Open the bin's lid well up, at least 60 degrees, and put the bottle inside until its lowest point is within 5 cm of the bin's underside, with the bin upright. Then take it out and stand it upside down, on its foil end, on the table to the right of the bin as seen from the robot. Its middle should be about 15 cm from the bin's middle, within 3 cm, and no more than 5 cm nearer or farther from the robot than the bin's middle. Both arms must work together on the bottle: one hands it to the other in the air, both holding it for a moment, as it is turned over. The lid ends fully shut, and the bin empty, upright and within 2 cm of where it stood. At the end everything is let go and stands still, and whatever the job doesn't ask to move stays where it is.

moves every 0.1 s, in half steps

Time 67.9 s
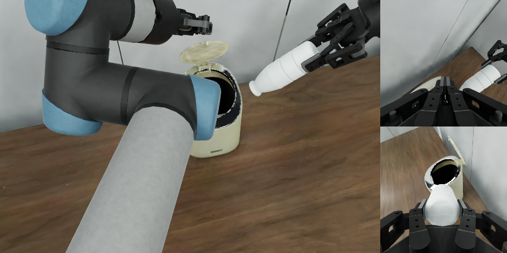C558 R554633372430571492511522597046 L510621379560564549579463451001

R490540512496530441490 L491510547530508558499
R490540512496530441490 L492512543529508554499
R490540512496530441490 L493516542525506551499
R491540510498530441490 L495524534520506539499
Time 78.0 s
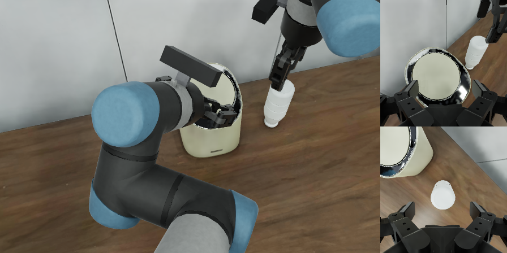C558 R551650376499600499555501583085 L512649362539571558583500444085

R502496501 L495478503
L496480501
L496480501
L495480503
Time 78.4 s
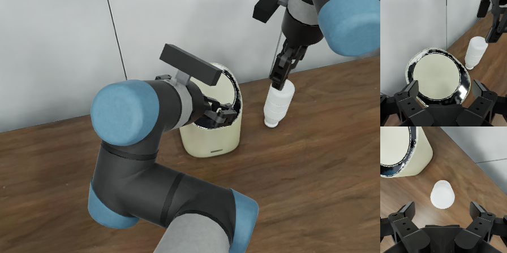C558 R551650376499600500555501583085 L512648361539572558583500444085

L495482503
L495486503
L495488503
L497490503
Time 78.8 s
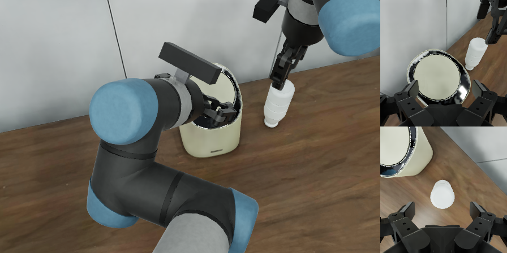C558 R551650376499600500555501583085 L512647361539571558583500444085

L498492501
L498494501
hold
hold
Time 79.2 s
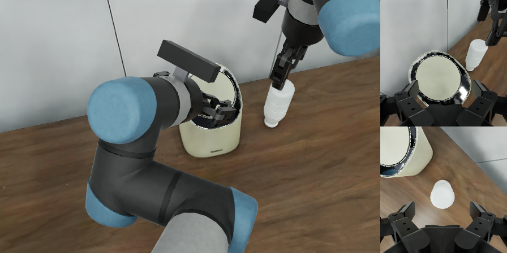C558 R551650376499600500555501583085 L511646362539571559583501444085

hold
hold
hold
hold
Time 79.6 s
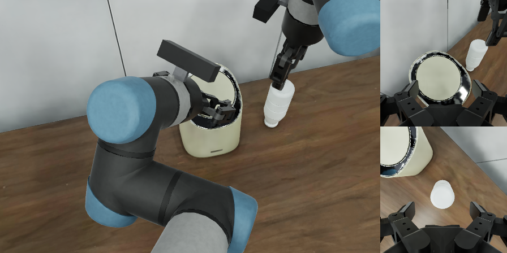C558 R551650376499600500555501583085 L511646362539571559583501444085

hold
hold
hold
hold
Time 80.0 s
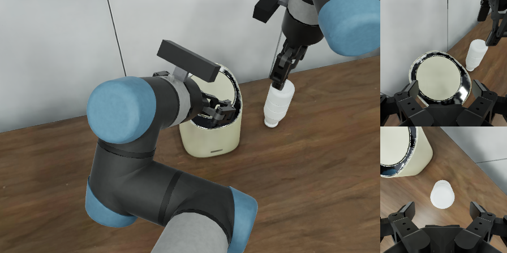C558 R551650376499600500555501583085 L511646362539571559583501444085

hold
hold
hold
hold
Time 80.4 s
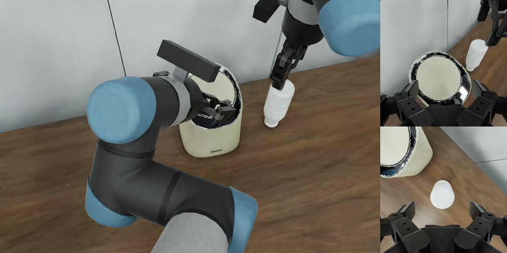C558 R551650376499600500555501583085 L511646362539571559583501444085

done
